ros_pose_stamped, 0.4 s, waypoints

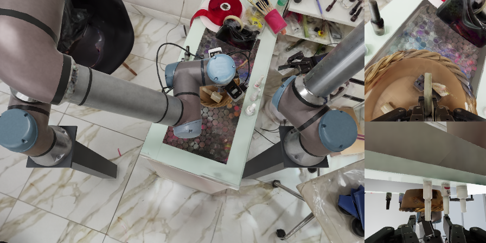R 271 -405 84, -16 96 -22, -99 -17 1, 45. L 248 -162 68, 38 -15 -91, 14 -97 22, 13. Camera -206 -8 897, 33 -1 -95, 0 -100 1
right_pose: {position: {x: 0.2705, y: -0.4049, z: 0.0838}, orientation: {x: -0.595, y: 0.507, z: 0.479, w: 0.400}}
right_gripper: {position: 0.0453}
left_pose: {position: {x: 0.2477, y: -0.1623, z: 0.0676}, orientation: {x: 0.974, y: 0.092, z: 0.184, w: 0.094}}
left_gripper: {position: 0.0128}

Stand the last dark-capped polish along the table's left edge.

right_pose: {position: {x: 0.2706, y: -0.4049, z: 0.0837}, orientation: {x: -0.595, y: 0.508, z: 0.478, w: 0.400}}
right_gripper: {position: 0.0452}
left_pose: {position: {x: 0.2227, y: -0.1157, z: 0.0664}, orientation: {x: 0.975, y: 0.210, z: 0.066, w: -0.024}}
left_gripper: {position: 0.0000}
